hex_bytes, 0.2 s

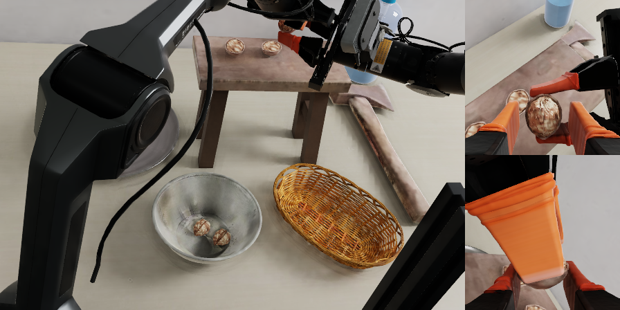R 154 428 708, -92 2 39, 34 -46 82, 36. L 143 401 699, 41 70 59, 84 -3 -54, 40. Camera 704, 10 71 70, 99 -14 0

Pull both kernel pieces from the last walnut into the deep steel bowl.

800800800800800800B617F47FD7FD8008008009A1
